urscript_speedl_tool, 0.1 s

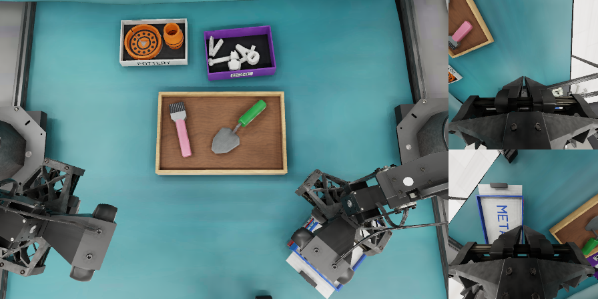R 176 592 -12, -17 96 -21, -74 2 67, 3. L -249 519 -2, 1 100 0, -31 1 -95, 1. Camera 673, 0 98 20, 100 0 0

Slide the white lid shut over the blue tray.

speedl(in_tool([-0.004, -0.002, 0.001, 0.00, 0.00, 0.00]), a=5) # right
rq_move(255) # right
speedl(in_tool([0.000, 0.000, 0.000, 0.00, 0.00, 0.00]), a=5) # left
rq_move(247) # left
